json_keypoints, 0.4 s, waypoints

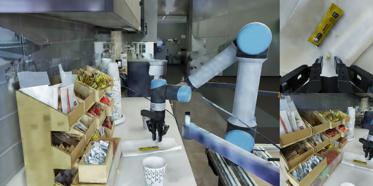R 408 -24 34, 1 0 -100, 78 -62 1, 26. Camera 432 1108 542, 6 -97 -23, -100 -6 0
{"arm": {"points": [407.5, -24.0, 154.4, 390.4, -10.1, 34.2, 426.2, -38.6, 34.5]}}

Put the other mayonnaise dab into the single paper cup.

{"arm": {"points": [408.7, -21.9, 143.3, 391.4, -7.6, 23.2, 427.3, -36.2, 23.4]}}
